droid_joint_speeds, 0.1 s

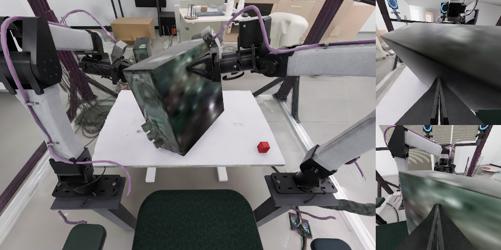R joints 45 84 64 4 -36 -7, 247 22 321, 14 96 -23, 99 -15 -4, 0. L joints 0 107 84 -91 82 109, 307 191 268, -6 -99 -13, -99 5 9, 0. Camera -209 43 565, 67 -2 -74, -2 -100 2

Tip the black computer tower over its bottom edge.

[0.14, 0.29, 0.27, 0.01, 0.14, 0.03, 1.00, 0.23, 0.02, -0.10, -0.10, -0.01, 0.10, 1.00]
